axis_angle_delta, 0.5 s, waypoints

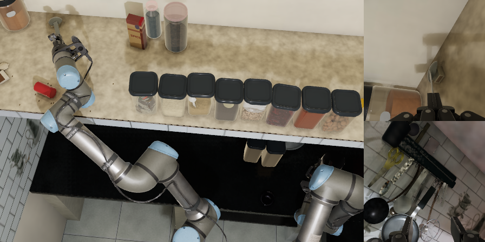R 538 -236 451, 97 -13 23, -24 -80 56, 50. L 552 1000 957, 77 54 -34, -9 -44 -89, 2. Camera -325 240 2228, 45 12 -89, 27 -96 0

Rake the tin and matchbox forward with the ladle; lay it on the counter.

right position: 0.0 0.0 0.0; gripper: 5.0
left position: -5.1 -1.3 0.6; rotation: 0.27 0.93 0.25 0.1; gripper: 0.0
